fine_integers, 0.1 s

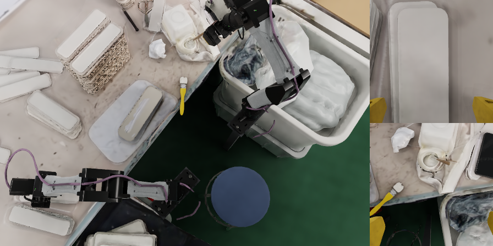R 273 -277 320, 48 -1 -88, 0 -100 2, 94. L 374 579 48, 30 27 -91, 66 -75 -1, 80. Camera -66 243 1260, 19 -19 -96, -72 -70 0
27280,-27698,32024,30302,103,7676,9440,37412,57854,4787,-27449,-10244,-5734,8006

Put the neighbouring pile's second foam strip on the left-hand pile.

27270,-27686,32025,30306,106,7674,9440,37108,57701,2613,-27385,-10255,-5408,8027
